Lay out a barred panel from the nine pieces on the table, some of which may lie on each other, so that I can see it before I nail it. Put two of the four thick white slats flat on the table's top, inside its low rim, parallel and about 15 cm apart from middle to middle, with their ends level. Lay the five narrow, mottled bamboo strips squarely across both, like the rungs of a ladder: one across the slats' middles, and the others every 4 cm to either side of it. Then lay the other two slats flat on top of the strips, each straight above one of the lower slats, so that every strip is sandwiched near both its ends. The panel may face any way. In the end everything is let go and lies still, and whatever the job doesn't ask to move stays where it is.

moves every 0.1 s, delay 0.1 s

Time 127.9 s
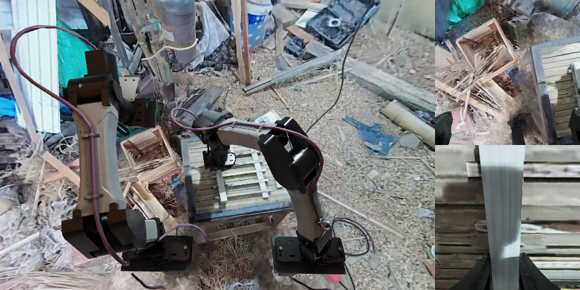C558 R499713356498600499599502516020 L442642361501589546600499498090

R501503503
R500502502
R501501502
R501501502
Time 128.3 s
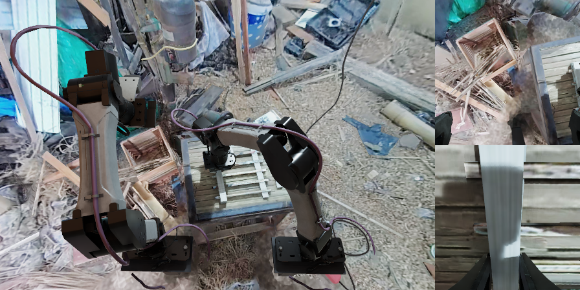C558 R498714356498600499599502516020 L442642361501589546600499498090

R501501502
R501501502
hold
hold
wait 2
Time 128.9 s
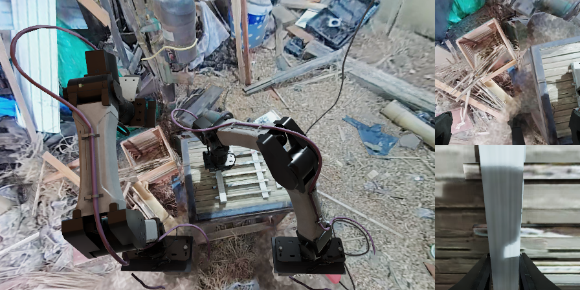C558 R498714356498600499599502515020 L442642361501589546600499498090

hold
R501499501500500499516
R501499501500500500516
R500499501500500500512
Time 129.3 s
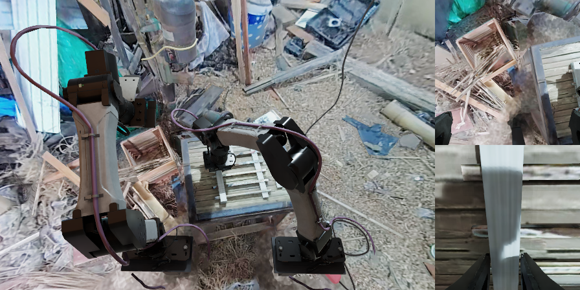C558 R499714356499600499599501515029 L442642361501589546600499498090

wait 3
R499496501
R498493501
R498488502
R498483502
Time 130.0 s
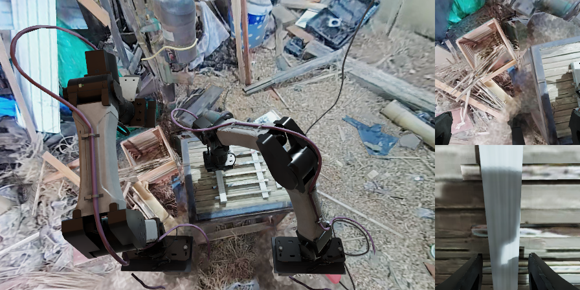C558 R499714356499600499599501515035 L442642361501589546600499498090

R500480502
R502479500
R513480502
R522481504501501501500
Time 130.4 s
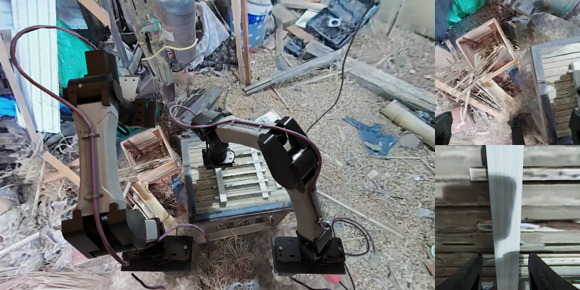C558 R499711357500600498599500515035 L442642361501589546600499498090

R534482509
R543485509
R540488507
R538490507501497501500
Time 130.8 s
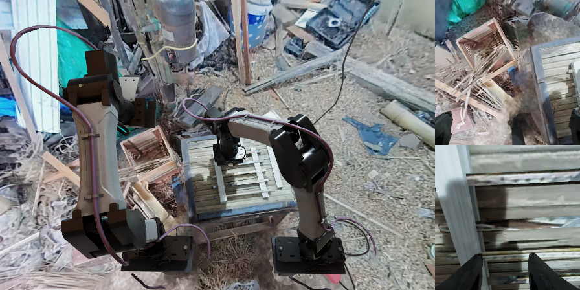C558 R509709360500600497599500510035 L442642361501589546600499498090

R537490509502497502500
R537490510503497502500
R540491510503497503500
R539491510504496503500
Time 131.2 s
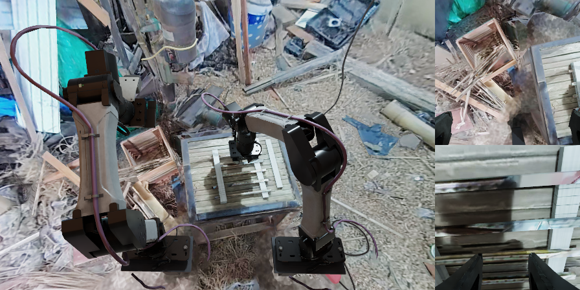C558 R522709363501600496600499509035 L442642361501589546600499498090

R536492510504496503500
R537494510503496502500
R534495510503495502500
R531496508503495502500
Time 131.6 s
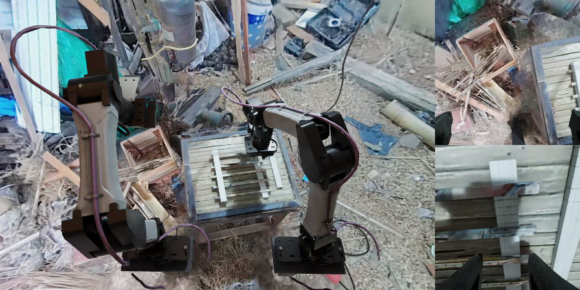C558 R536709366500600496600500508035 L442642361501589546600499498090

R523495506503496502500
R518495505504496502500
R514495505504496502500
R513496504503497502500
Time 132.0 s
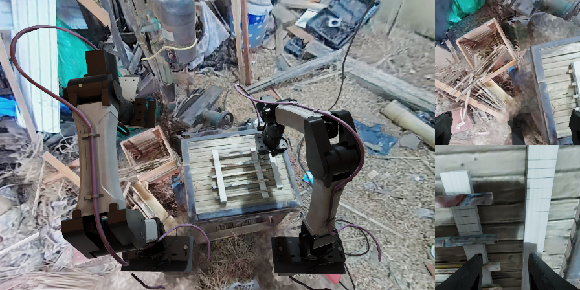C558 R544710369500600496600500509035 L442642361501589546600499498090

R511495504503497502500
R509495503503497502500
R508496503503497502500
R506496502503498502500
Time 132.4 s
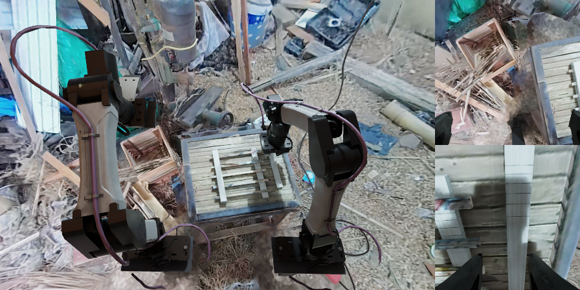C558 R548710370500600497600501510035 L442642361501589546600499498090

R506497501503498502500
R506498501502498502500
R504497501502499502500
R501496501502499502500
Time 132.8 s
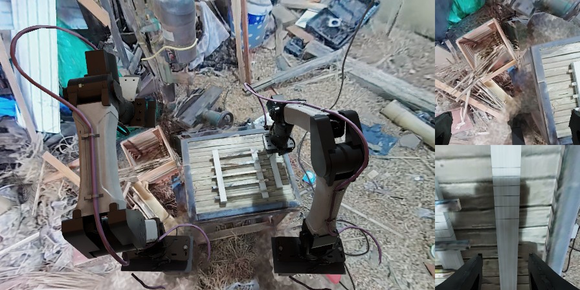C558 R550711370500600497599501510035 L442642361501589546600499498090

R499496501502498502500
R498496500502498502500
R498496501502498502500
R498496501
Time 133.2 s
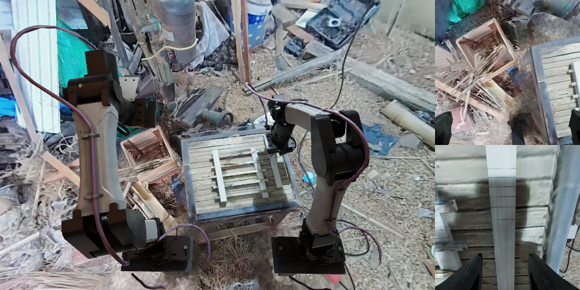C558 R551711371499600497599501510035 L442642361501589546600499498090

R499496500
R499496500
R499496500
R499497501
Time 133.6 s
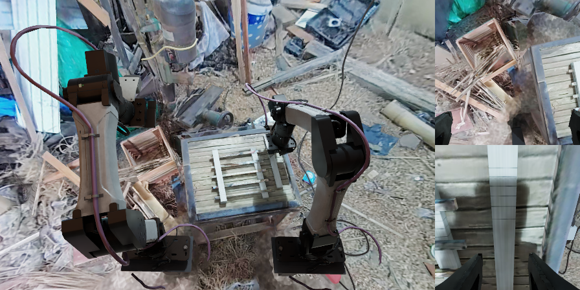C558 R551710371499600498599501512035 L442642361501589546600499498090

R499498501
hold
hold
hold
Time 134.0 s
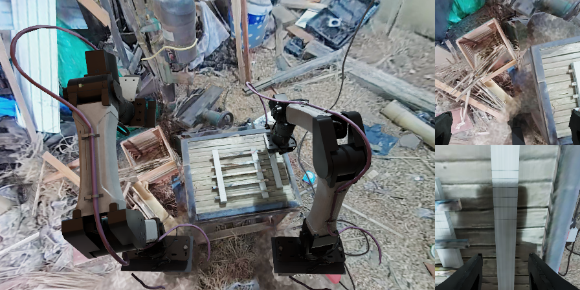C558 R551710371498600499599502512035 L442642361501589546600499498090

R499504499
R499507499
R499513499
R499516500
R498517501
R499517501
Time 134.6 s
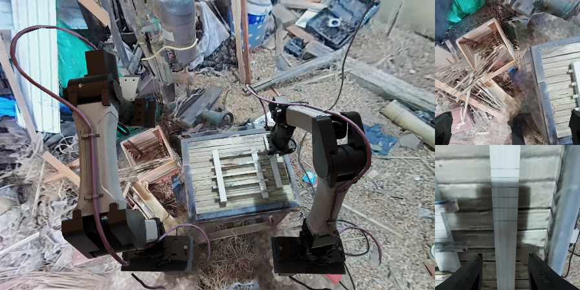C558 R551712371498600500599502512035 L442642361501589546600499498090

R499516500
R499518499
R499519498
R499520498497500499500
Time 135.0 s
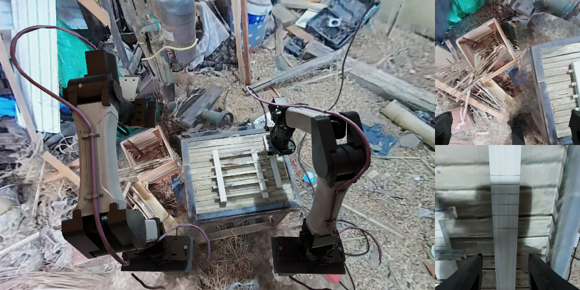C558 R550713371497600502599502512035 L442642361501589546600499498090

R499520497497500499500
R499516497
R499514497
R499512498
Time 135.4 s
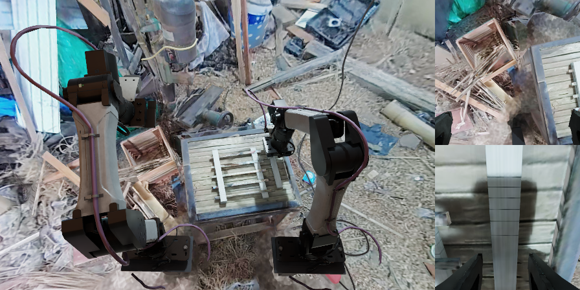C558 R550716371497600502599502512035 L442642361501589546600499498090

R499511497497501499500
R500511496497501499500
R500511496497501499500
R500510496497501499500
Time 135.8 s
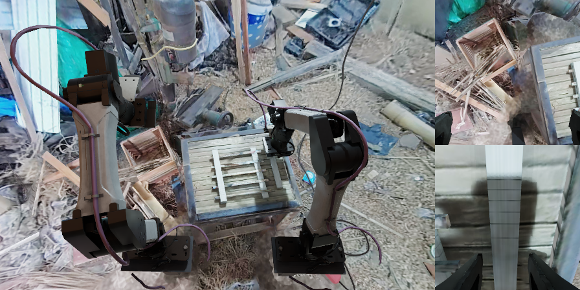C558 R550717371498600501599502512035 L442642361501589546600499498090

R500506498
R500502500
hold
hold
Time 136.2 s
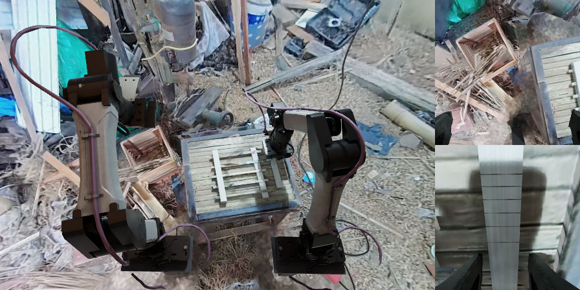C558 R551719371498600499599502511035 L442642361501589546600499498090

hold
R500499501500499500474
R500499501500499500474
R499499501500499500487
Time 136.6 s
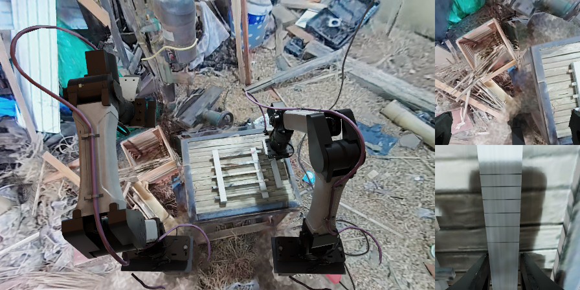C558 R551719371498600499599502510021 L442642361501589546600499498090

R499499501500499500490
R499499501500499500490
R500499501500499500490
R499495501
R499492502
R500485501
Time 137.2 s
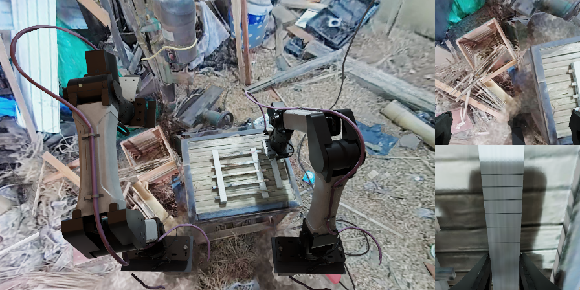C558 R550718371498600499599502511020 L442642361501589546600499498090

R500479500
R500475499
R500470499
R497472498
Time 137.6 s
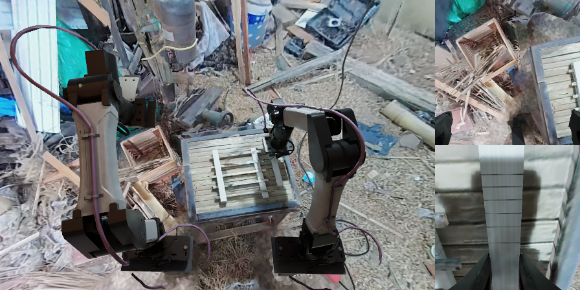C558 R550716371498600497599502511020 L442642361501589546600499498090

R495475497503498500490
R484482489502498500490
R474486483
R479489485
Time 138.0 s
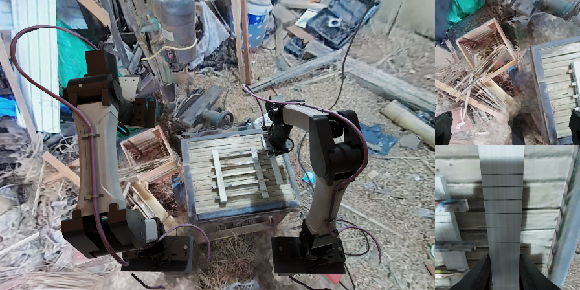C558 R548711370498600497599502513020 L442642361501589546600499498090

R481493482501501500490
R485495483
R484496483
R486495488503501501490
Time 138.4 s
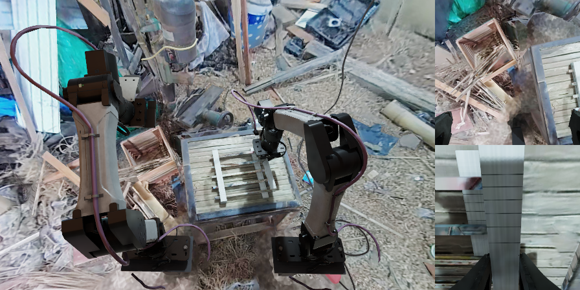C558 R540711364499600496599502516020 L442642361501589546600499498090

R490497493503502501490
R493500496504502501490
R494500497503502501490
R496501498503501501490
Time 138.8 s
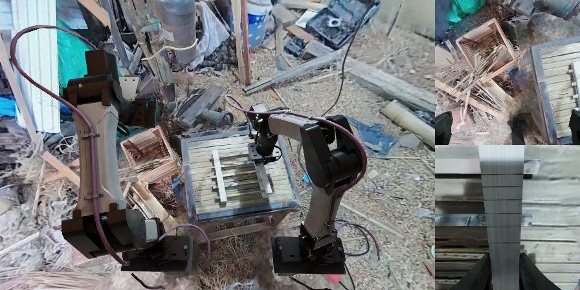C558 R536711361499600496599502516020 L442642361501589546600499498090

R499502500503501501490
R501503500503501501490
R501503499
R501503499
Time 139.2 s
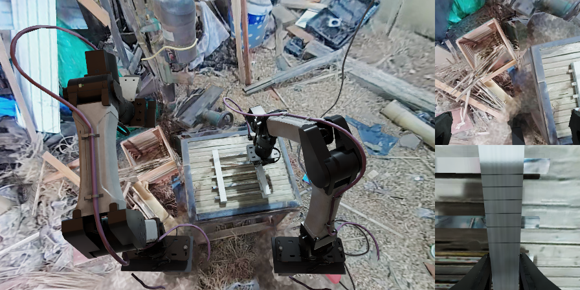C558 R536713361499600497599502516020 L442642361501589546600499498090

R501503500
R501504499
R501504499
R502505498
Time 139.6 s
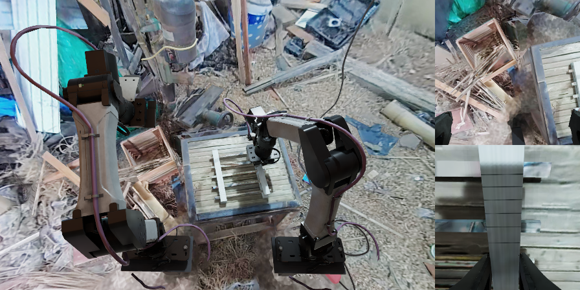C558 R535713362498600499599502516020 L442642361501589546600499498090

R502504497
R502504497
R502504497
R502503497
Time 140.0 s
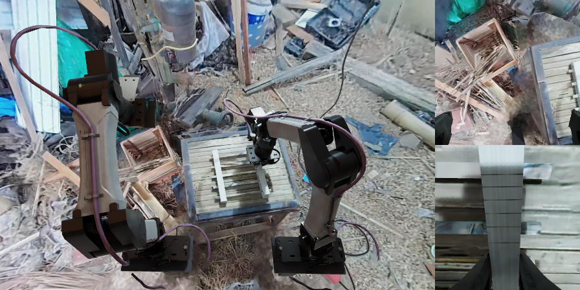C558 R535714362498600499599502516020 L442642361501589546600499498090

R502503497
R502502497
hold
hold
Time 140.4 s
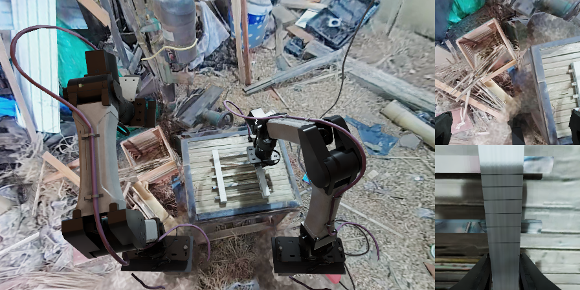C558 R536715361498600499599502516020 L442642361501589546600499498090

hold
hold
R501499500500501500522
R500499500500501500522
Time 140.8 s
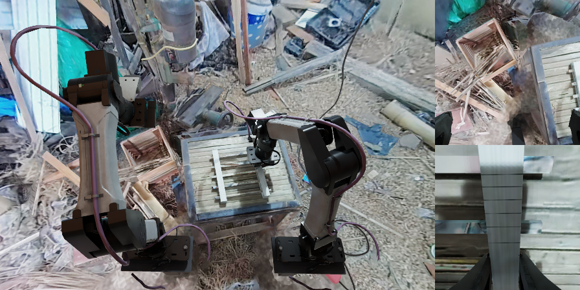C558 R536715361498600499599502516023 L442642361501589546600499498090

R500499500500500500516
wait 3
R500495501
R500492501
R500484501
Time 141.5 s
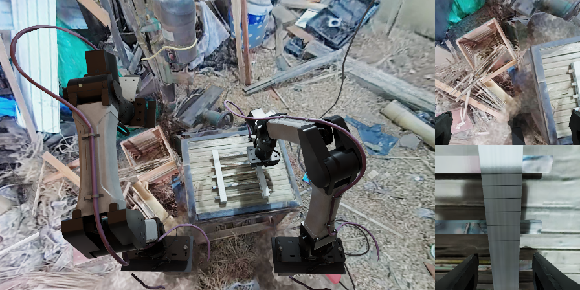C558 R536715361498600499599502515041 L442642361501589546600499498090

R499477502
R500470504
R501468504
R512470499
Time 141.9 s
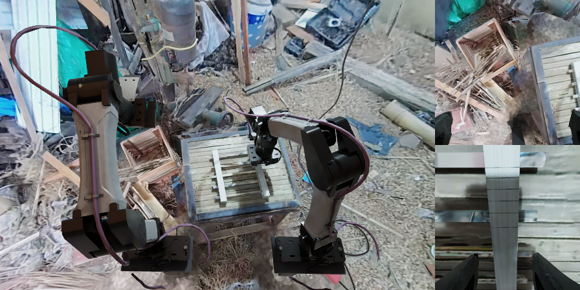C558 R536710361498600498599502515041 L442642361501589546600499498090

R522472495
R534474492
R539476490
R539479486
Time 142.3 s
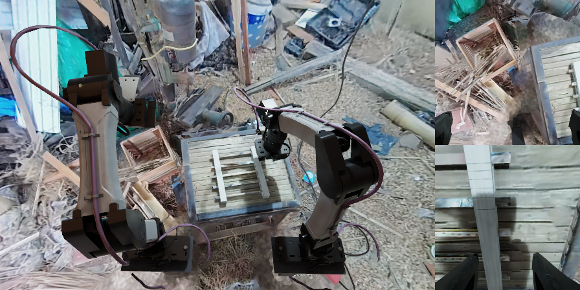C558 R543702361498600500599502513041 L442642361501589546600499498090

R539482483498496499500
R539483482497496499500
R540483483498496500500
R528488486498495500500
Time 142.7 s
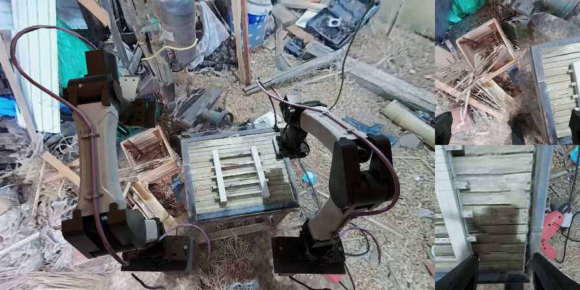C558 R556696359498600501599502511041 L442642361501589546600499498090

R527488485498495500500
R527487485498494500500
R530486485498495500500
R528486488498496500500
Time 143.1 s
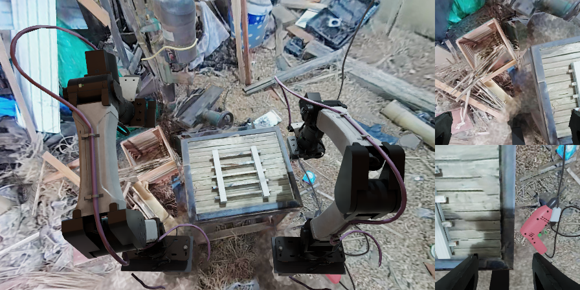C558 R567692356498600500599502512041 L442642361501589546600499498090

R521487491499495500500
R516487494500495500500
R514486497501496500500
R513486499501496500500
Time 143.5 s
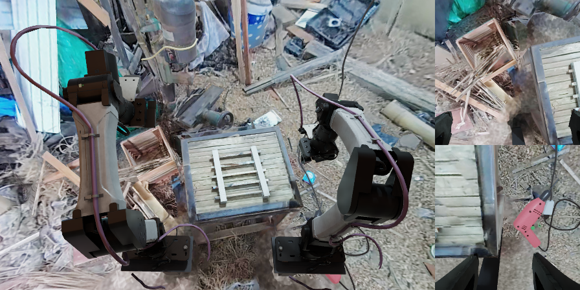C558 R574690352498600498599502512041 L442642361501589546600499498090

R511488500501497500500
R510489499501497500500
R508490499
R508490499
